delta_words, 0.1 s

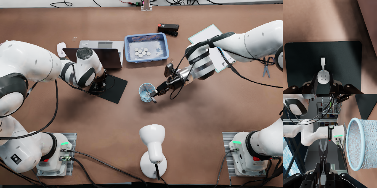R 43 873 293, -87 0 -50, 0 100 -1, 17. L -256 1004 411, 0 100 -1, 38 1 93, 27. Camera 1028, -2 95 32, 100 2 0

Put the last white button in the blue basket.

R right 0 close 1 L right 20 up 28 near 9 tipaway 1 cw 14 close 27
